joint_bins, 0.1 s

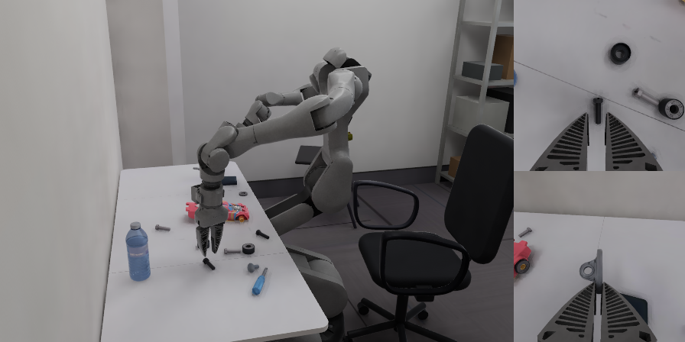R joints -112 -65 13 -136 86 -46 -32, 481 -251 109, 67 18 -72, 25 -97 -1, 9. L joints -1 73 103 -90 -25 41 -59, 502 428 64, 6 -11 -99, -86 -50 0, 29. Camera 485 1786 829, -10 -93 -34, -99 10 0

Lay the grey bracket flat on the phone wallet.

118 126 137 128 141 128 116 0 128 128 128 128 128 128 128 64
